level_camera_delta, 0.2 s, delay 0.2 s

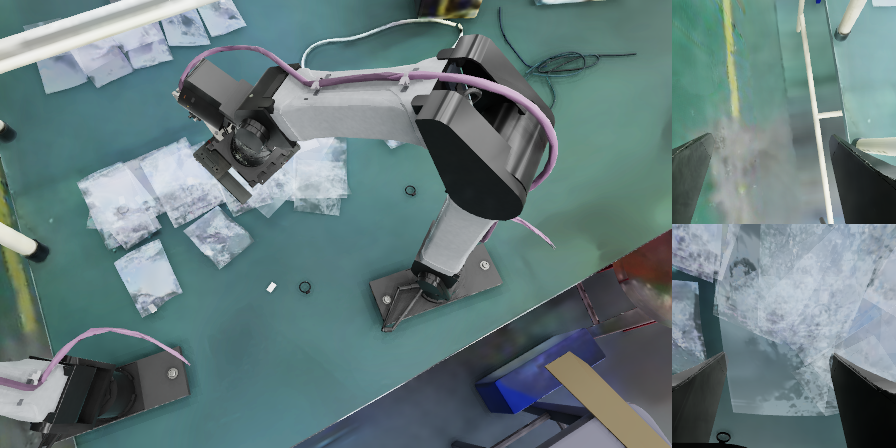R -120 635 343, -31 91 27, 65 -1 76, 78. L -667 389 180, -29 54 79, 94 2 34, 87. Camera 709, 1 92 38, 100 -1 0

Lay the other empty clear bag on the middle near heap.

R481494542503515505494 L500500500500500500500
